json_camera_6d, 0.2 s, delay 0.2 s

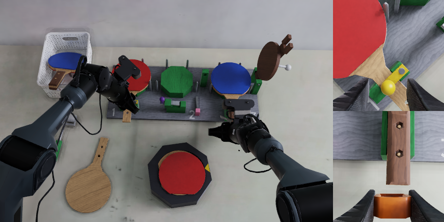R 197 59 973, -1 1 100, 100 2 1, 36. L -122 -39 993, 25 21 95, 68 66 -32, 45. Camera 946, 0 -46 -89
{"right": {"position": [0.197, 0.059, 0.973], "rotation": [0.023, -1.000, 0.008, 1.000, 0.023, 0.014], "gripper": 0.036}, "left": {"position": [-0.122, -0.039, 0.993], "rotation": [0.687, -0.726, -0.025, 0.682, 0.656, -0.323], "gripper": 0.045}}

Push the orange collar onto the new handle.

{"right": {"position": [0.201, 0.057, 0.974], "rotation": [0.025, -1.000, 0.014, 1.000, 0.025, 0.007], "gripper": 0.000}, "left": {"position": [-0.122, -0.039, 0.993], "rotation": [0.688, -0.725, -0.025, 0.681, 0.656, -0.325], "gripper": 0.046}}
